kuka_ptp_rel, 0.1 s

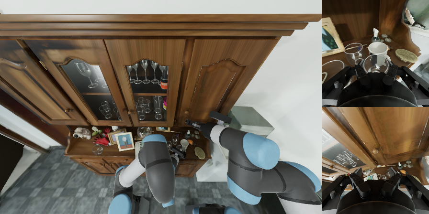R joints -175 -127 110 -126 -75 20, 348 -77 556, 75 32 -58, 6 -91 -42, 85. L joints -253 -56 142 -227 -53 -25, 414 -74 86, 76 -42 -50, -49 -87 0, 66. Camera 17 81 960, 75 6 -66, 8 -100 0

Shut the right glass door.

L: PTP_REL {A1 -0.37, A2 -4.46, A3 0.84, A4 3.70, A5 0.17, A6 -0.17}
L: GRIP(25.5)
